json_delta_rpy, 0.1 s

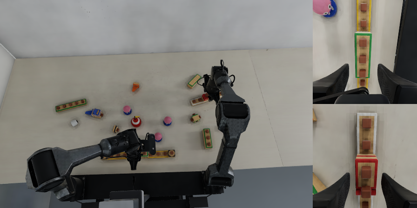R 416 -352 50, 1 -4 -100, -97 -26 0, 50. L 127 30 108, 1 -1 -100, -100 1 -1, 46. Camera -40 -48 1013, 40 -3 -92, -5 -100 1

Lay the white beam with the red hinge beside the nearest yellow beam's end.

{"right": {"position": {"x": 0.4, "y": -0.5, "z": 0.0}, "grip": 0.52}, "left": {"grip": 0.47}}
